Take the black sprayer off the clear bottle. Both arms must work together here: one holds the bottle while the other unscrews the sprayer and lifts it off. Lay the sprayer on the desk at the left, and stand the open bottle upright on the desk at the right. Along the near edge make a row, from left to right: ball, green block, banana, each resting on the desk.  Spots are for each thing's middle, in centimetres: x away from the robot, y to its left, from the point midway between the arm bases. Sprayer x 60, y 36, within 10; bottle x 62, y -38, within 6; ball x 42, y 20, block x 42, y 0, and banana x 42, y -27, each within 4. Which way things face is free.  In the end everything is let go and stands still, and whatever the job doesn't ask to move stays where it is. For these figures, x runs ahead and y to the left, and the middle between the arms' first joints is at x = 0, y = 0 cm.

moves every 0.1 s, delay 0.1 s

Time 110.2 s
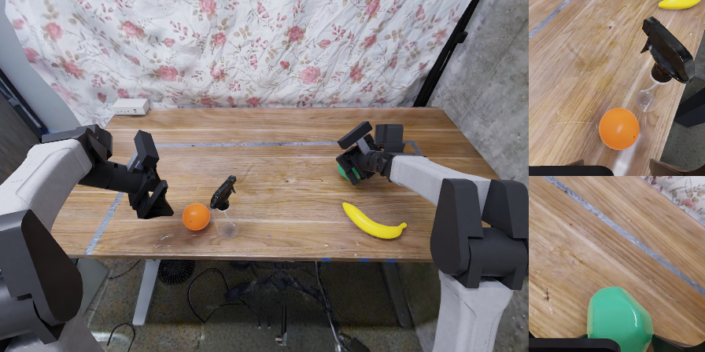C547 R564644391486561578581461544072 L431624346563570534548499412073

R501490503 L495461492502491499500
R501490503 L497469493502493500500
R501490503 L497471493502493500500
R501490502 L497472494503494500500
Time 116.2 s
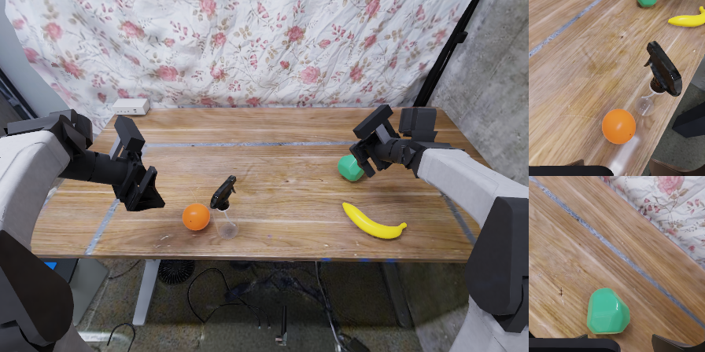C547 R566623382480553582577456547072 L429615344560570539557498418073

R499512500497499500500 L501493500
R499510500497499500500 L501496500
R499506499 L502498500
L502499499
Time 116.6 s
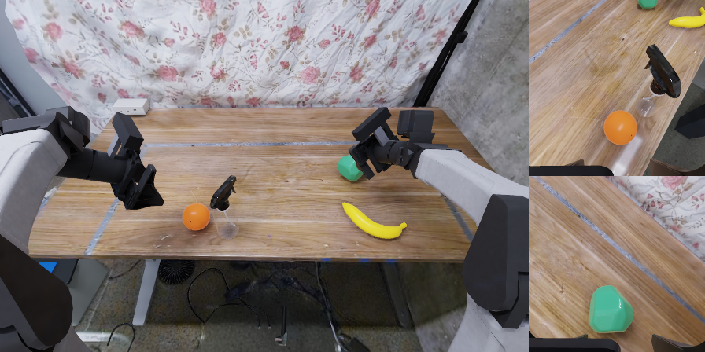C547 R566626382480556581577458548072 L429614344560569541557499418073

hold
hold
hold
R496507504500498500500
R493514507500497500500
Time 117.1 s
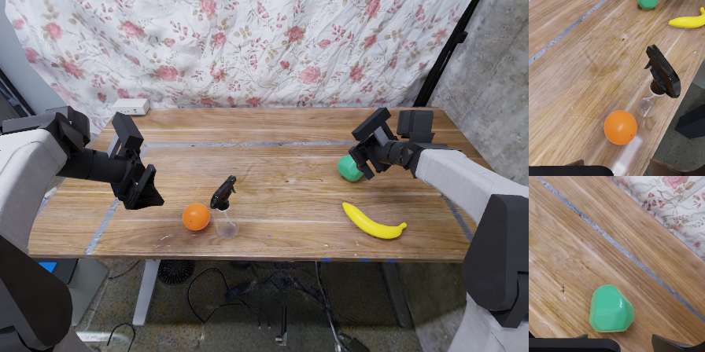C547 R566626382479556581576458549072 L429613344560569541557500418073

R492523514500497500500
R490527520502496500500
R491525524503498499500
R493519525504499499500
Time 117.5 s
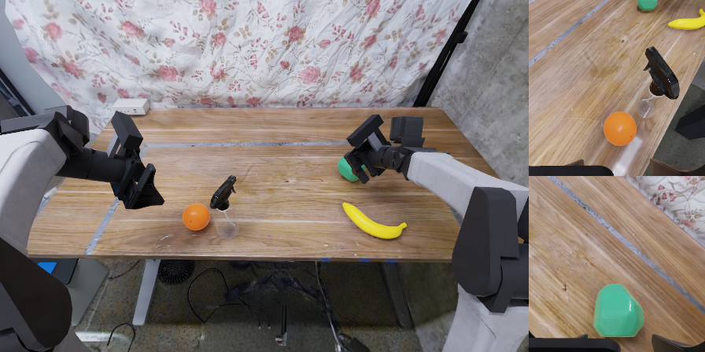C547 R564636386477559578575460552072 L429613344560569541557500418073

R495510524505501499500
R497501519506501499500
R498498517505502499500
R498499516504502499500
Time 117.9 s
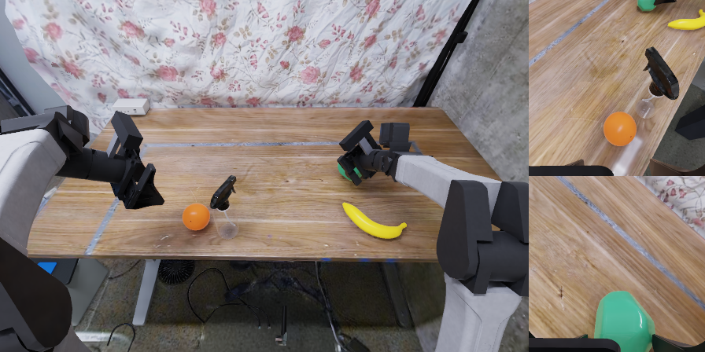C547 R562641390476558578574459553072 L429613344560569541557500418073

R498501516504502499500
R498504513503502500500
R499504509
R499503509
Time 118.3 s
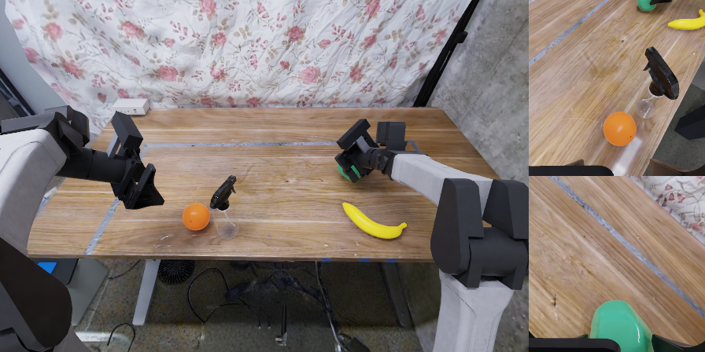C547 R561642393476557579574458553072 L429613344560569541557499418073

R499501509502502500500
R499499506
R500497502
R501497501
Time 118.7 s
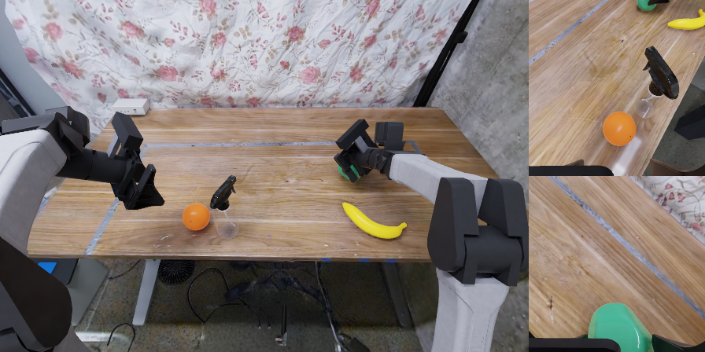C547 R561642394476557579574458552072 L429613344560569541557499418073

R501497501
R501497501
R501497501
R501497501
R500497500
R500498500
hold
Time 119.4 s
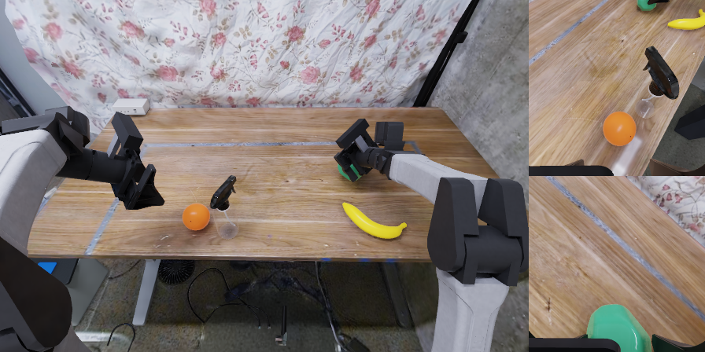C547 R561642395477556580575457551072 L429613344560569541557499418073

R500499498
R500499498
R499499498
R499499498
R500499498
R499499498
R499499498
R500499498500500500468
R500499498500500500468
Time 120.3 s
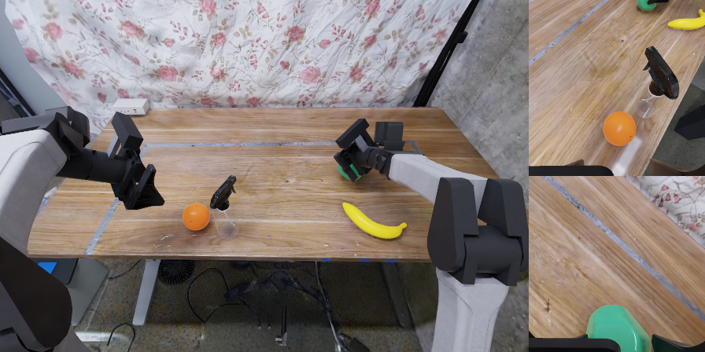C547 R561642395477556580575457551065 L429613344560569541557499418073

R500499498500500500476
R499499498500500500477
R500499498500500500477
R500499498
R500499498
R500489498
R500478498501500500490
R500464494
R500449490
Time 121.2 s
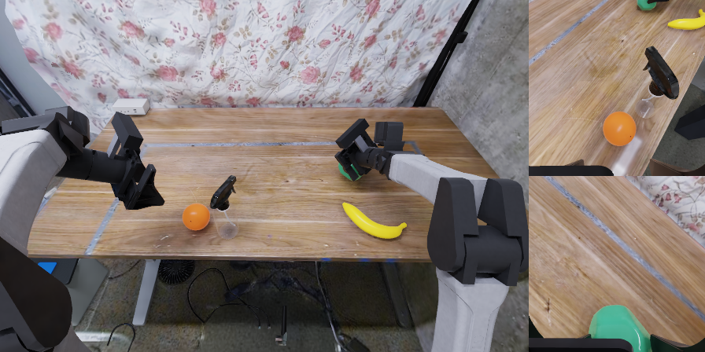C547 R561642395477557579575458551064 L429613344560569541557499418073

R500444489
R500443491504500500490
R500461494503500500490
R500481495
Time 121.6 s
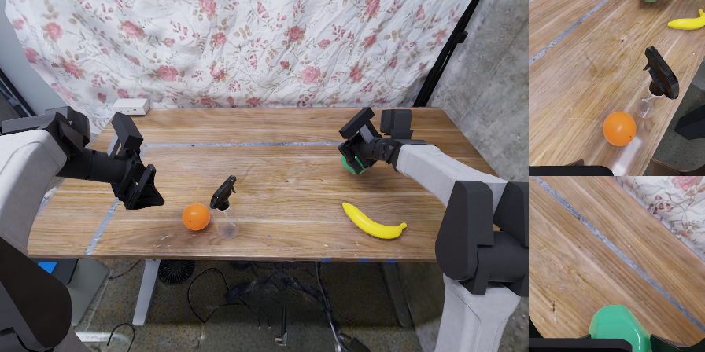C547 R561629393477554581575456550064 L429613344560569541557499418073

R500496496
R500501496498500500490
R500500496
R500500496
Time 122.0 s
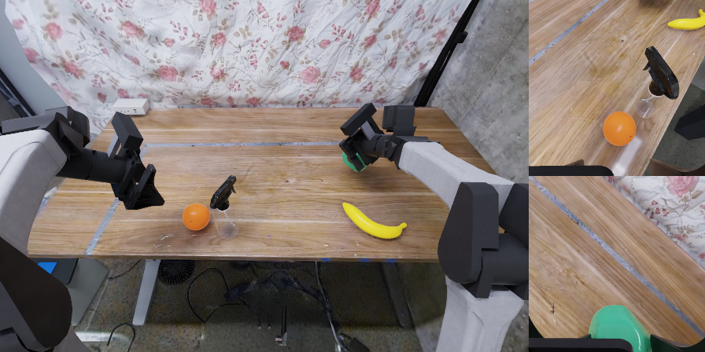C547 R561629392477555581575457550064 L429613344560569541557499418073

R501500496
R500500496
R500500496
R500500496
R501500496
R500500496
R501500497
R500499497
R500499497
R500499497
R501499497
R493496492502500500490
R485493487504501501490
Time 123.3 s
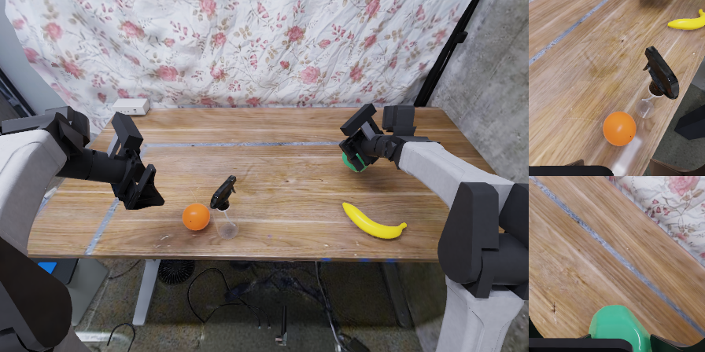C547 R561630392477555580575457551064 L429613344560569541557499418073

R474491480508501502490
R465482480514500503490
R462475482518500503490
R476471495517501502490
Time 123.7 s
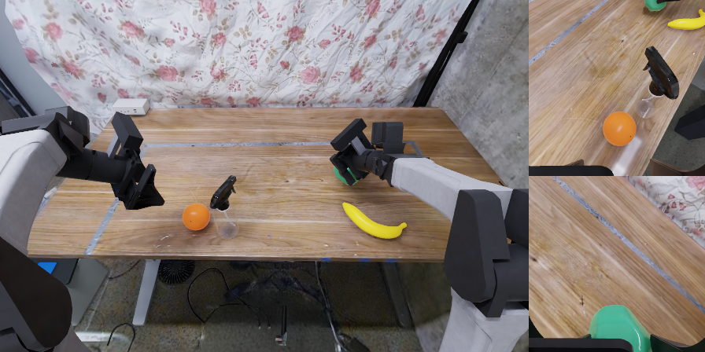C547 R551635381475554580575458552064 L429613344560569541557499418073

R478470497518503503490
R478473494519503503490
R473479484518503504490
R475479489515502503490
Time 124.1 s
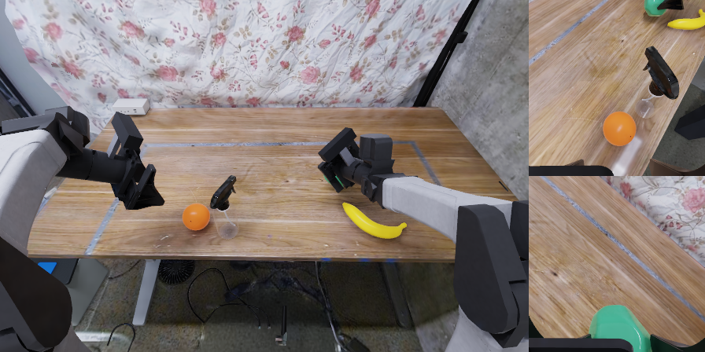C547 R542634376475545586575453546064 L429613344560569541557499418073

R472476490515502504490
R474474489515503504490
R471476483514503504490
R476478488511503503490
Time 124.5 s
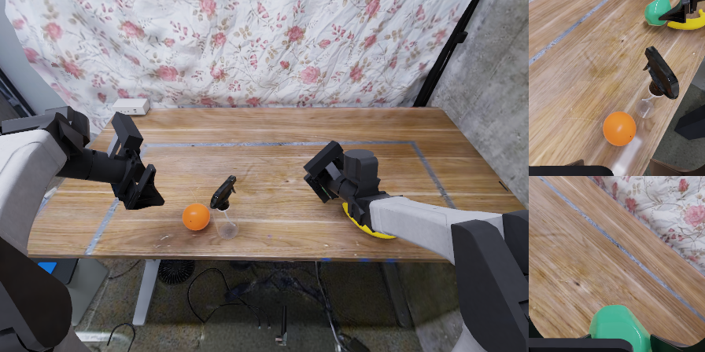C547 R532634370474537589576451543064 L429613344560569541557499418073

R475479488506503502490
R476479487502504501490
R472481482498504500490
R478486484497503500490
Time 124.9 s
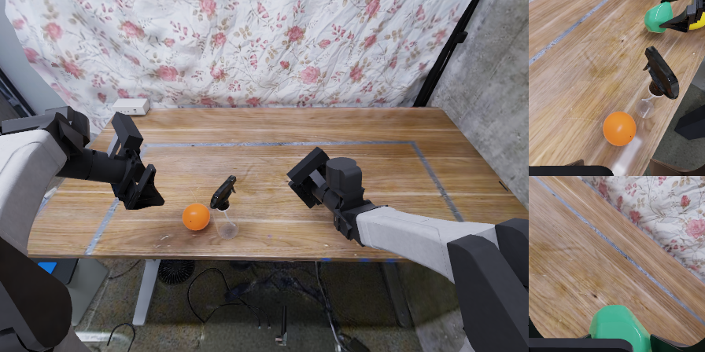C547 R521631365474535590576450542064 L429613344560569541557499418073

R478491482494503499490
R478492481492504498490
R474492477491504498490
R477490481493502498490
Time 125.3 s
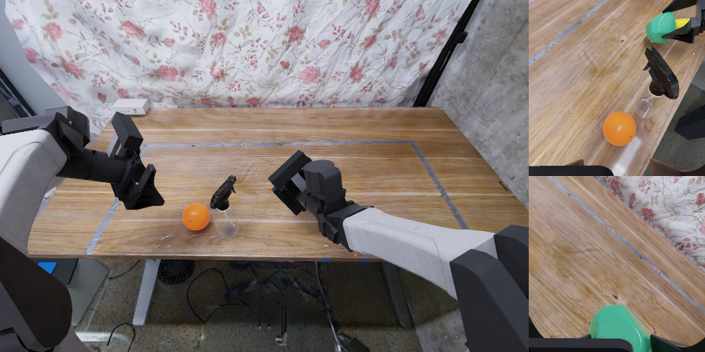C547 R511631359475543587575452546064 L429613344560569541557499418073

R479497481492503498490
R482506481490504497490
R479513480488504496490
R481526482490503496490
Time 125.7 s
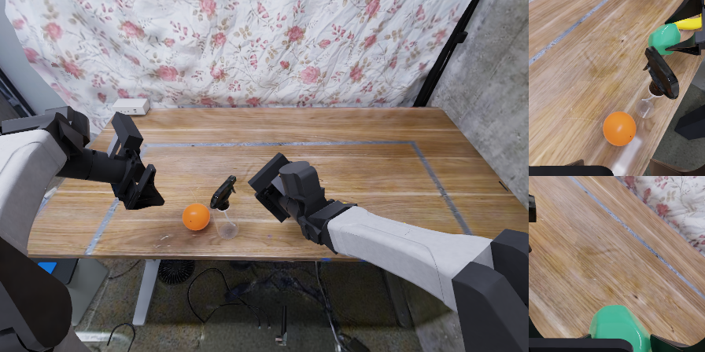C547 R503631353475550583574454549064 L429613344560569541557499418073

R487540485491503496490
R500544490493503496490
R506541494495503497490
R505528499498503499490
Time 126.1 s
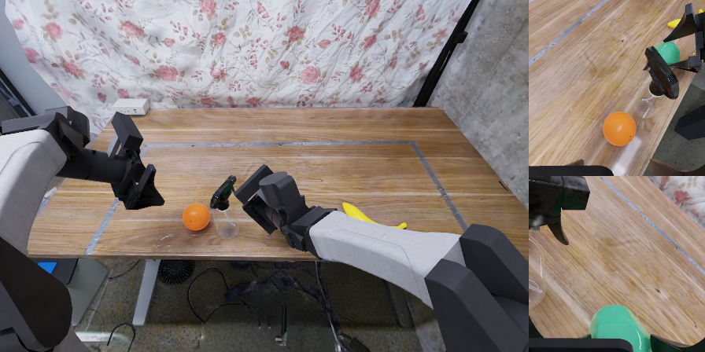C547 R499641348478557579573456553064 L429613344560569541557499418073

R501515503
R501505504501501501514
R502497503500500500511
R502497502500500500510
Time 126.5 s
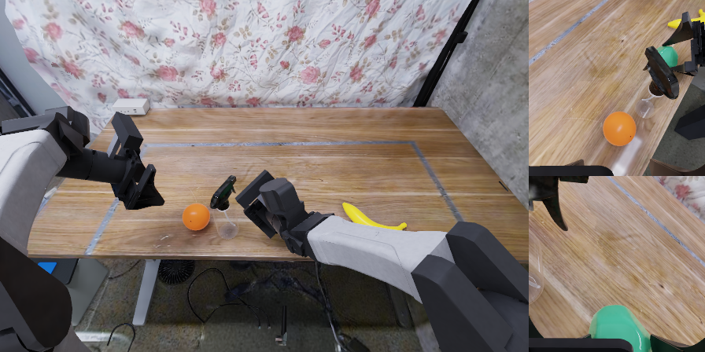C547 R499642349478555580574456551074 L429613344560569541557499418073

R502498501
R504494495
R506490489499501499500
R508483480499500500500
